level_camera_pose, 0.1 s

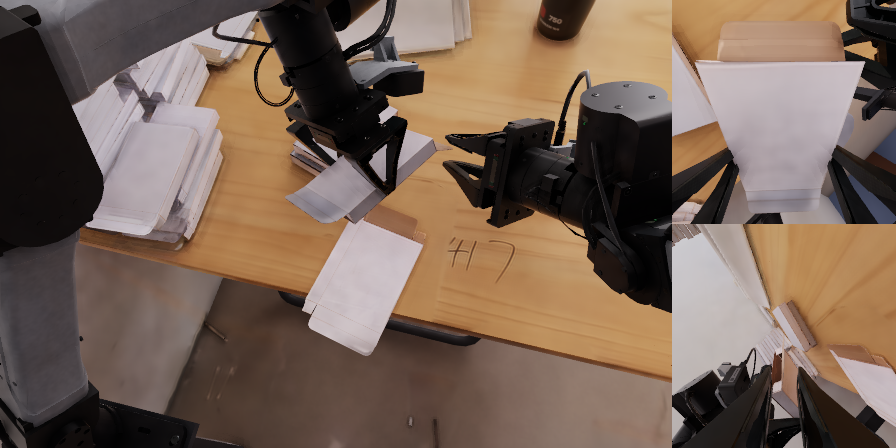R 92 447 318, -62 41 67, -11 80 -59, 28. L -17 443 299, 28 90 -33, 61 -43 -67, 86. Camera 558, -9 88 46, 100 10 0
R523612330438541567489580441028 L496611325528590467561457433086

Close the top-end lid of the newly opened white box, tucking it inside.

R522612331440541568488580441027 L496611325528590467561457433083
